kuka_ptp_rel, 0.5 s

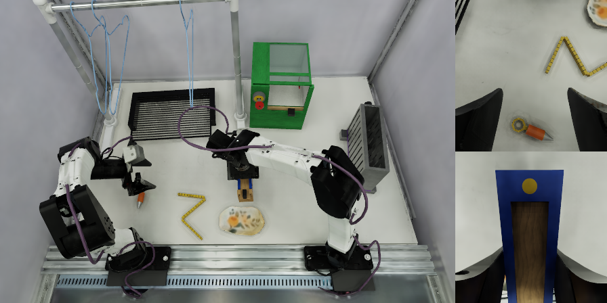R joints 54 108 84 -58 22 51, 246 -31 92, 37 -10 -93, 0 -99 10, 46. L joints 25 80 54 -75 60 102, 230 267 147, 26 -83 -49, -95 -31 1, 79. Camera -174 -13 980, 50 4 -87, 0 -100 -4

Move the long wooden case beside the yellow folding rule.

R: PTP_REL {A1 2.53, A2 5.58, A3 7.76, A4 0.71, A5 -6.22, A6 -17.50}
R: GRIP(0.0)
L: GRIP(79.9)
